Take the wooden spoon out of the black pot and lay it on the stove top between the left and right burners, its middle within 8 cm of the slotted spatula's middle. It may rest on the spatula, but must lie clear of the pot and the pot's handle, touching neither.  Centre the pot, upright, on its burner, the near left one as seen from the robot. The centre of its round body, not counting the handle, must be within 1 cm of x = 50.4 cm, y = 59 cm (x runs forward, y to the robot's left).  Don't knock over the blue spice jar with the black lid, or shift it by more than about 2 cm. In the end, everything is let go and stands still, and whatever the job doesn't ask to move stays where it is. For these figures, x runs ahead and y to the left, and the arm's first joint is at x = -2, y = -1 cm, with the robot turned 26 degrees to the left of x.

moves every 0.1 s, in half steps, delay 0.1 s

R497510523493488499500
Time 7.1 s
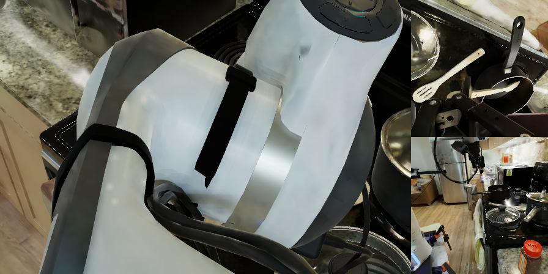C548 R507641358481593532407472524088e498565220

R493520547486476497500
R490536583477456494494
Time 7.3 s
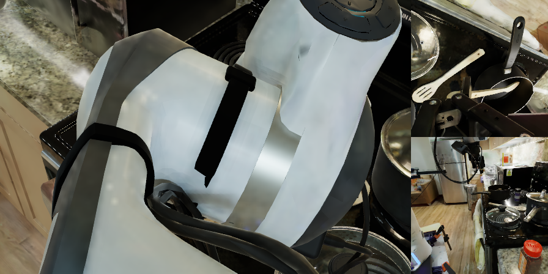C548 R506642358480593531407473523088e498564221

R490548615470444490494
R493558640463434486492
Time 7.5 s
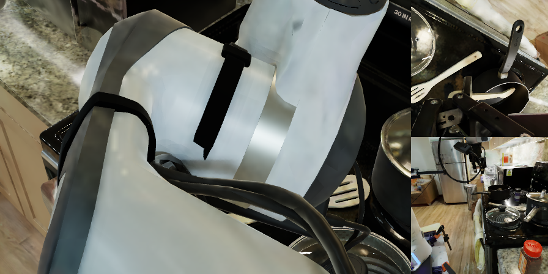C548 R504644362479595525404475514084e500563229

R496564654462428482500
R497566661462424479492
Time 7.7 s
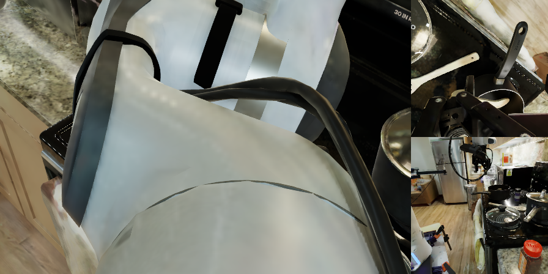C548 R503648370480597514402479501080e502562243

R497564664463424475495
R494560664466424472493
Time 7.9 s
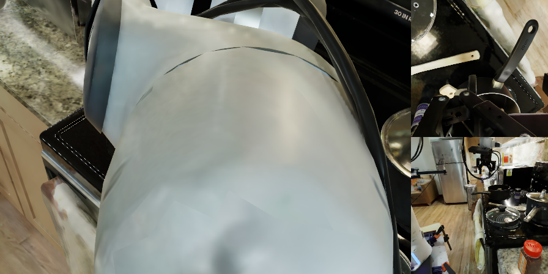C548 R502653380484599502403484484075e503563261

R491558664470424470500
R491558658475428472494
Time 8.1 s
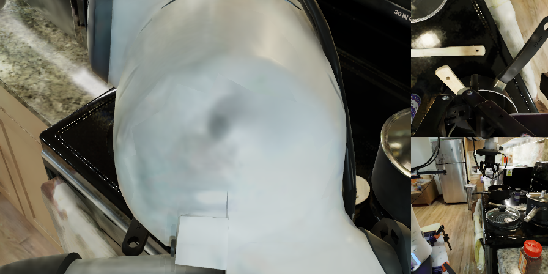C548 R501658390492599492406490466071e503569277

R494560653479432473500
R497558636483444477494
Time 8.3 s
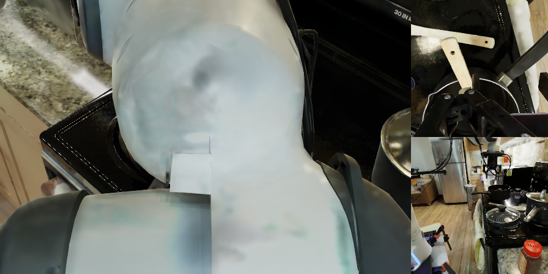C548 R500662400502599485414494450068e502577291

R501558620487454479500
R503544593492468486500
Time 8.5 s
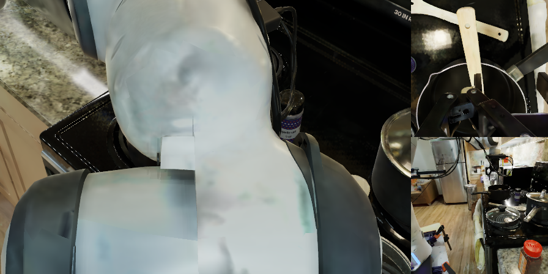C548 R499668409510598482421497438065e500586302

R504528569496478490500
R506508545497488494500
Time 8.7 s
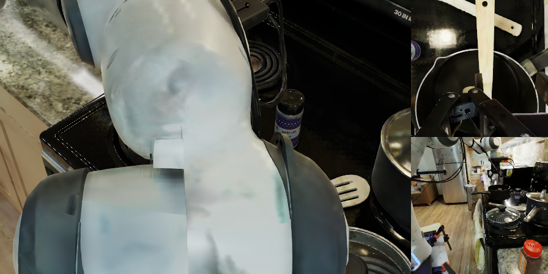C548 R499673415515597481426498432063e498594309

R508494528499492496500
R508486517
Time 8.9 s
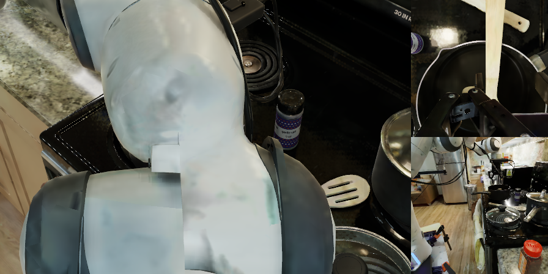C548 R499674418516597481428498431063e498599312

R507486510
R507488507
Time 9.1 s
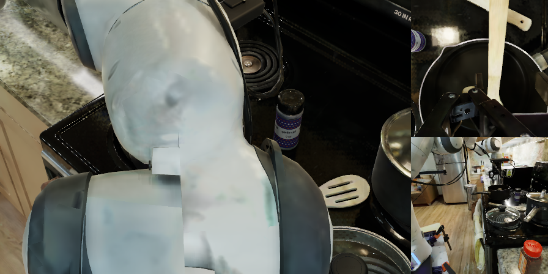C548 R499674419516597482428499430063e498600312

R507492504
R504496504
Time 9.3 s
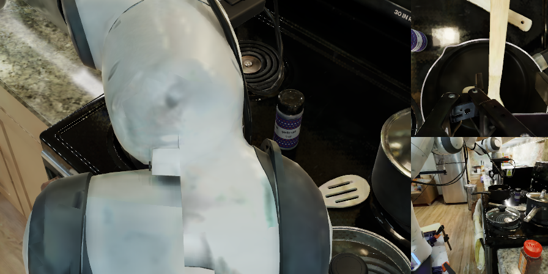C548 R499673419517597481429499430063e498600313

R503498503
hold
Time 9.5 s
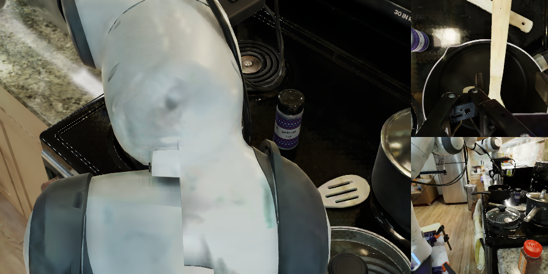C548 R499673419517597481429499429063e498601313

hold
hold
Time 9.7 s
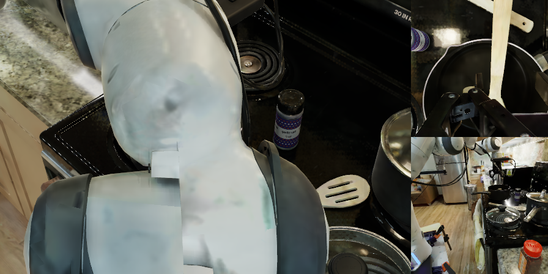C548 R499673419518597481430499429063e497601313

hold
hold
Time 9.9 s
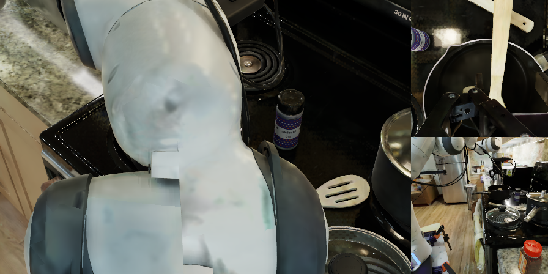C548 R500673419518597481430499429063e497602314

R503522497500502500500
R507546496500504500500
R510574493
R513596496501506499500
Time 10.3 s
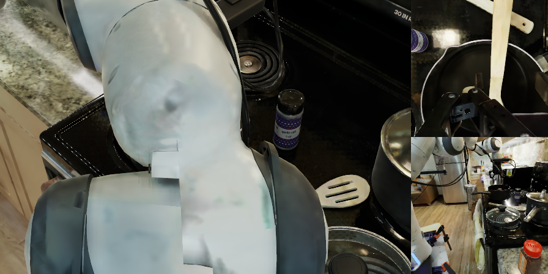C548 R500675419518596480430498429063e497602314

R510594499503506500500
R507584499504508499500
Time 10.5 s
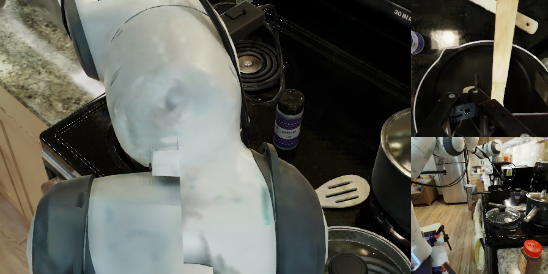C548 R501684418518596479430498429063e498603314

R504558501506508500500
R504536501506508500500
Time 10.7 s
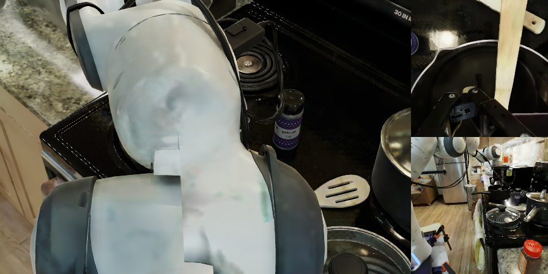C548 R501690418518596478430497429063e498605315

R503518503506506500500
R503508503506506500500
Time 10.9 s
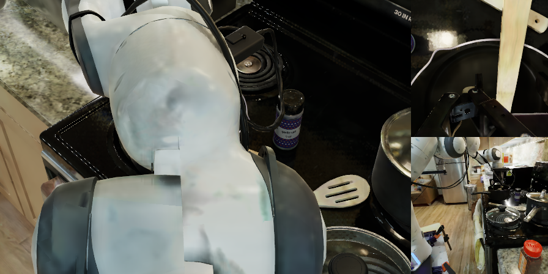C548 R501691418518596478430497429063e498605315

R503506503508506500500
R503506503508506500500
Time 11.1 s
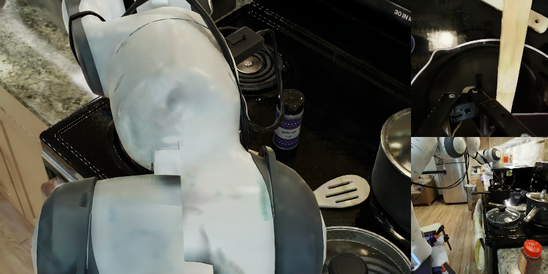C548 R501691418518596478430497429063e498605315

R501506501506506500500
R501504499506506500500
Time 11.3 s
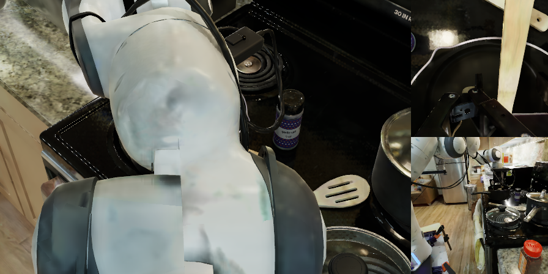C548 R501691419518596479430498429063e498605315

R503502497504506501500
R503500494
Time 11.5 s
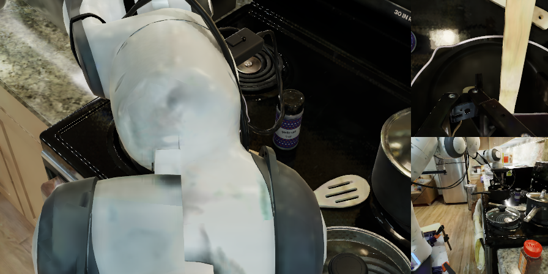C548 R501692419518596480429499430063e498605315

R501498490
R497498492
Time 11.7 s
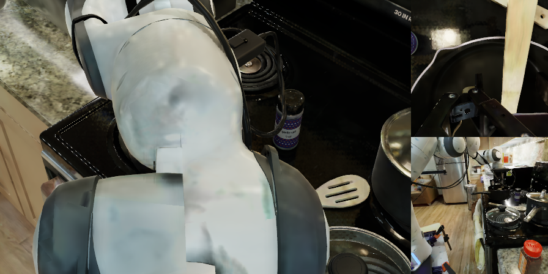C548 R502692419518596481428500431063e498604315

R494498494
R494500497
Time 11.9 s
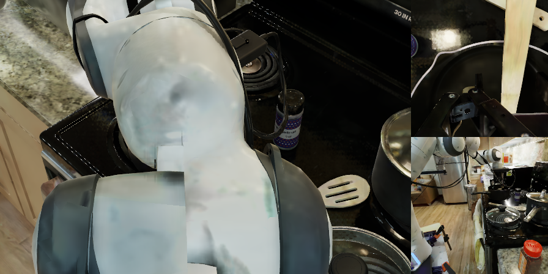C548 R502691418518596481428500431063e498603314

R494502500
R494502503
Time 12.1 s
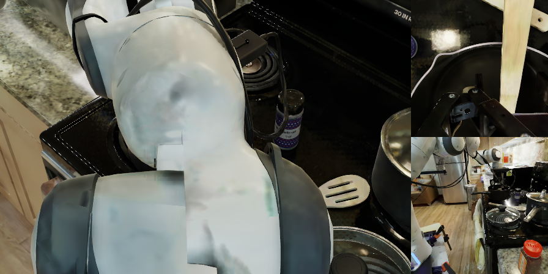C548 R502691418518596481428500431063e498602314

R494502503
R497502503
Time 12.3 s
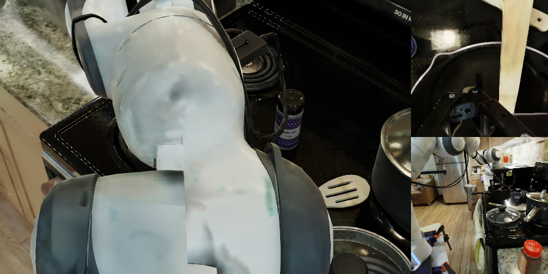C548 R502691418518596481428500431063e498602314

R497502503
hold
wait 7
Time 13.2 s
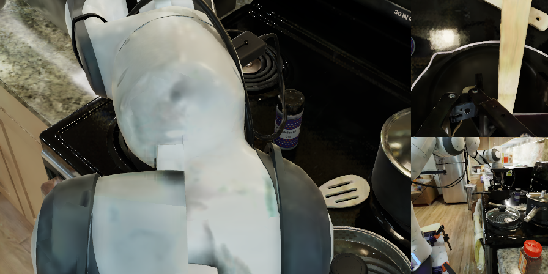C548 R501692418517597480428499431063e498602314

R500502503500500500460
R500502503500500500460
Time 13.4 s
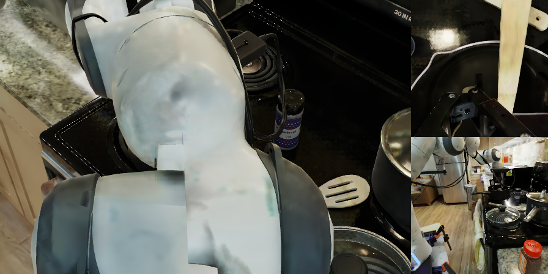C548 R501692418517597480428499431060e498602314

R500502503500500500460
R500502503500500500460
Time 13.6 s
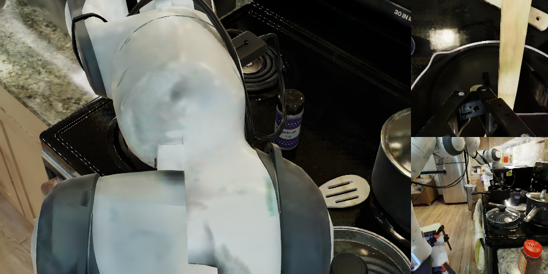C548 R501692418517597480428499431044e498602314

R500502503500500500462
R501500501499500499472
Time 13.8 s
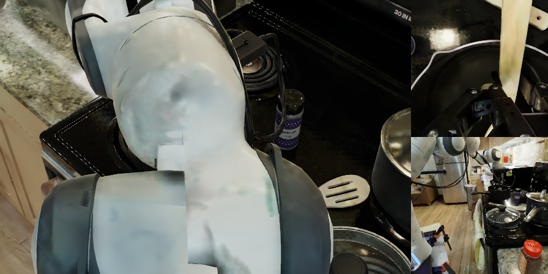C548 R501692418517597481428499431025e498603314

R500500500499500499479
R500500500499500499479
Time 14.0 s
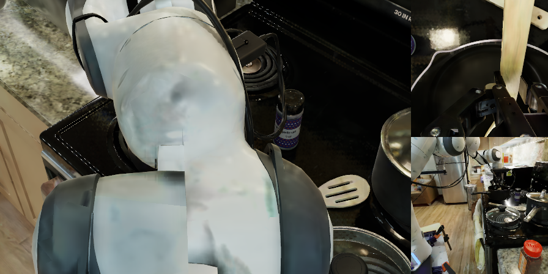C548 R501692419517597481428499431022e498603314

R500500497499500499479
hold
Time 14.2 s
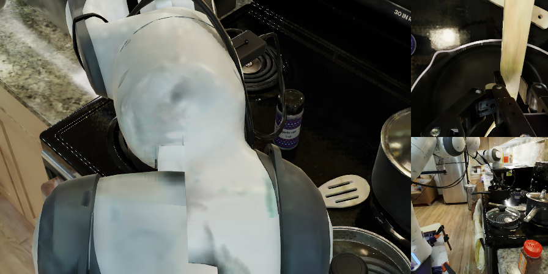C548 R501692419517597481428499431022e498603314

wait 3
R507486490
R514472483
R523448475504502504490
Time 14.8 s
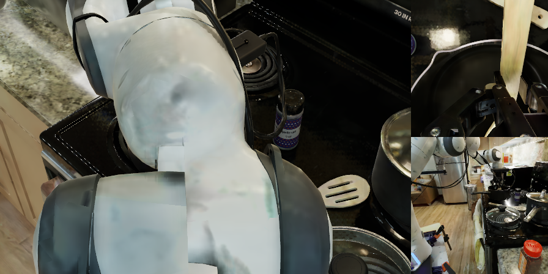C548 R501692419517597481427499431022e498603314

R530428468511504508490
R535410459523510520490
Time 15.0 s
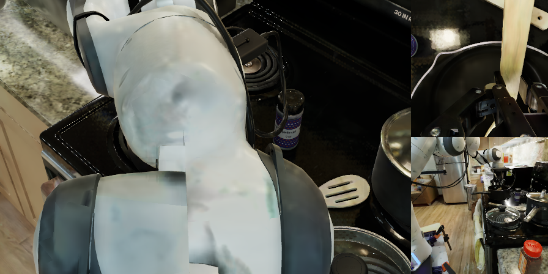C548 R502690419517597481427499432022e499602314

R534404455534514528490
R534416452538526530490
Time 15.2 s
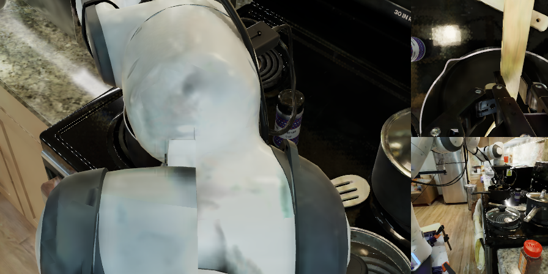C548 R504684419512598486425500434022e501596310

R534430446538536527490
R537458449530552518490
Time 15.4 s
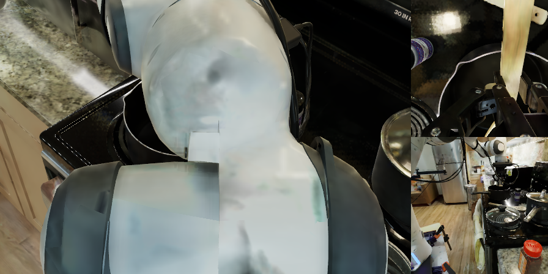C548 R508676418502600497419500442022e505587302

R538478453521566510490
R540494463516576504490
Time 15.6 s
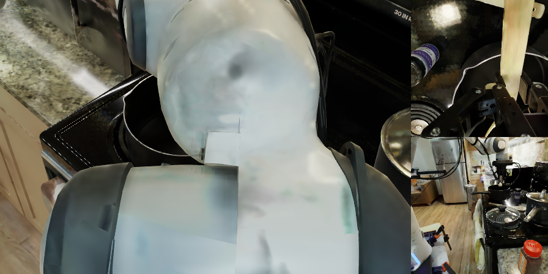C548 R511674416498600502411499455022e506582297

R544500473513580501490
R548502480513584501490
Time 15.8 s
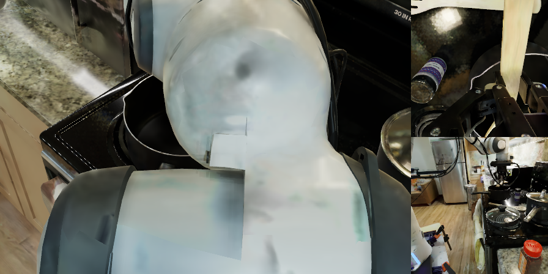C548 R513674416498600504405500469022e507581296

R552498484511584500490
R551496486511586500490
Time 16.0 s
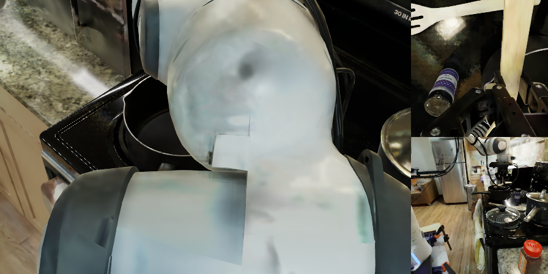C548 R518675416500600507400500496022e507580295

R550494487510586499490
R550494487511586497490
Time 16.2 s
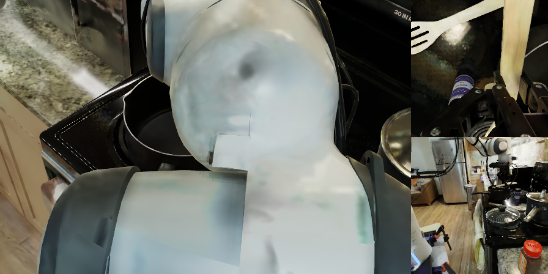C548 R521675416501600508401500512022e507580295

R551494489510584496490
R552496487511584494490
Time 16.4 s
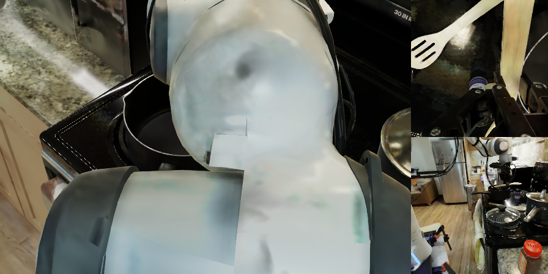C548 R524675416503600509406500534022e506580295

R557498489510582493490
R557506492511578494490
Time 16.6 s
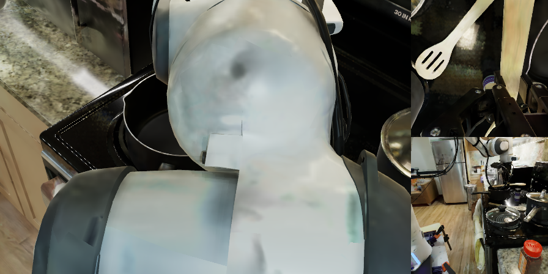C548 R527675416505599509416500554022e506580295

R557514492513572499490
R554522494514560500490
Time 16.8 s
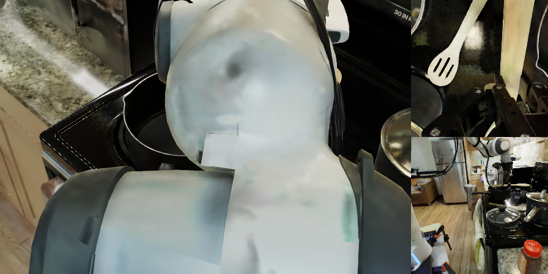C548 R530675416507599509428499570022e506580295

R548528494517552503490
R537526494516538504490
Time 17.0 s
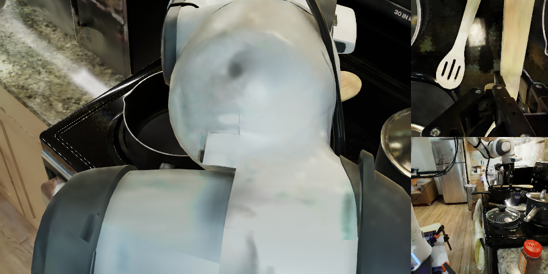C548 R534677416509599511440497580022e506580295

R524520493513528504490
R516512490510516501490
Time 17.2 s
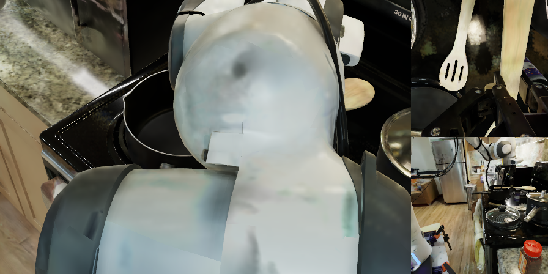C548 R536679417509599513448494585022e506580295

R511504492507510501490
R508500492507506501490
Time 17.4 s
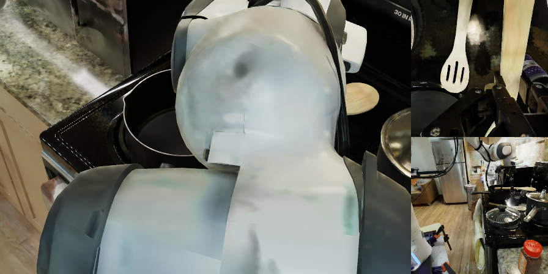C548 R537680417509599514451492587022e506580296

R508498492506504500490
R508498489
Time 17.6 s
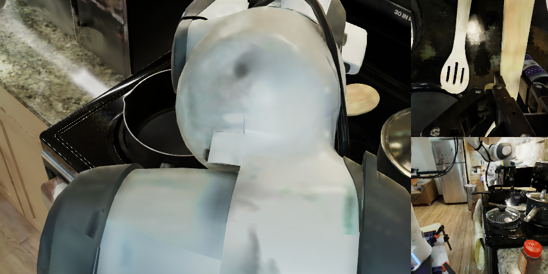C548 R537680417509599514452492587022e506580296

R508498489
R506498489
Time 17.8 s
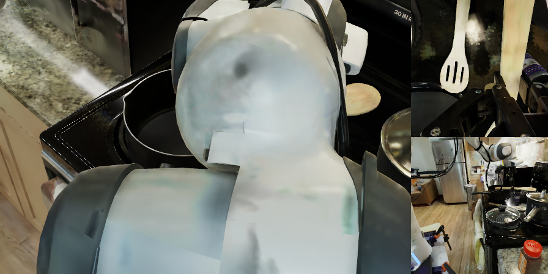C548 R537681417509598515453491588022e506580295

R501494487
R499492490
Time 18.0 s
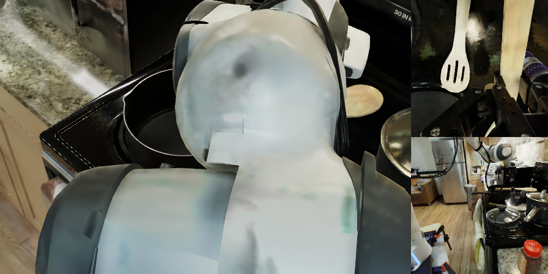C548 R538681417510598516453491588022e506580295

R497492492
R497494494
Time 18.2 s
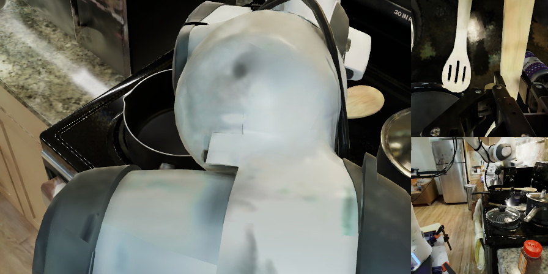C548 R538681416510598516453490588022e506579294

hold
hold
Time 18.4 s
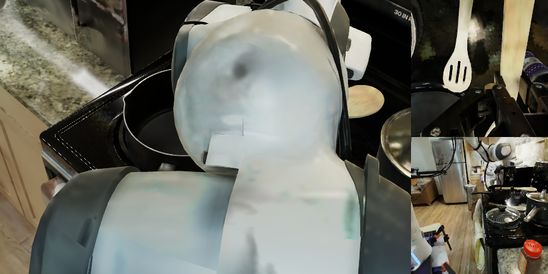C548 R538680415509598516453490588022e506579293

R501504504
R501504504
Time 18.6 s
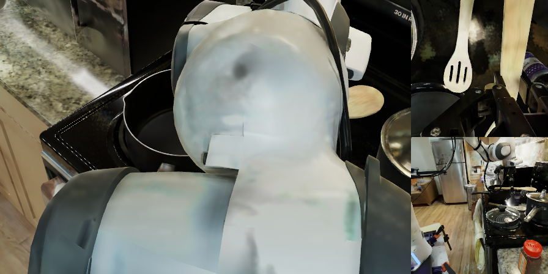C548 R537680415509598516453490588022e506579293

R501502504
R501502504
R501502504
R501502504
R501502504
R501502504
R501502504
R501502504
R501502504
R501502504
R501502504
R501500504
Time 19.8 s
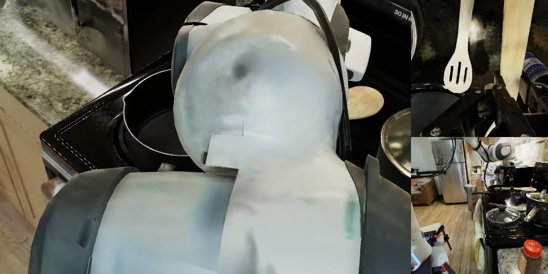C548 R538680415509598516453490588022e506579294

hold
hold
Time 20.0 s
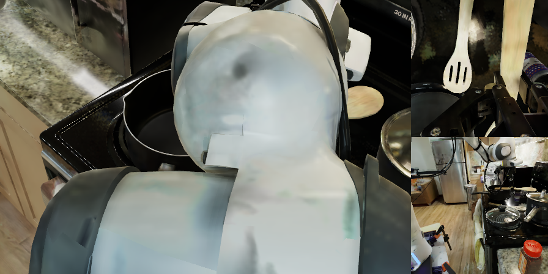C548 R538680415509598516453490588022e506579294

hold
hold
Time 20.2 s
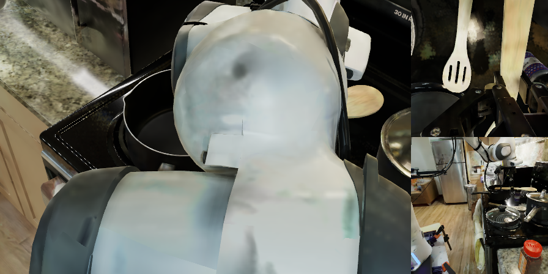C548 R538680416509598516453490588022e506579294

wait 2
R500522497
R500544497
